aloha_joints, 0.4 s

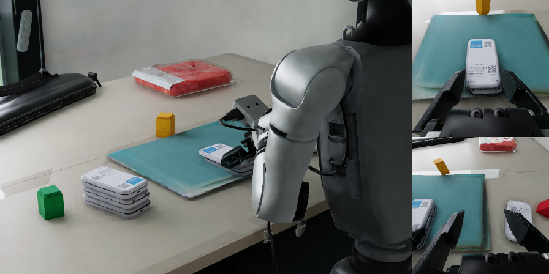R joints -10 -23 -4 -42 65 68 -50, 295 -150 62, 83 2 -56, 2 -100 -1, 72. L joints -18 6 -37 -25 -52 48 73, 272 12 25, 81 -1 -59, 1 -100 2, 59. Camera -626 849 550, 71 -60 -37, -65 -76 0
[-0.311, 0.099, -0.650, -0.442, -0.909, 0.842, 1.278, 0.72, -0.169, -0.407, -0.065, -0.742, 1.142, 1.193, -0.870, 0.88]

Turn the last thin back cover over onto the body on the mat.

[-0.263, 0.117, -0.690, -0.471, -0.884, 0.806, 1.264, 0.59, -0.169, -0.407, -0.065, -0.742, 1.142, 1.193, -0.870, 0.88]
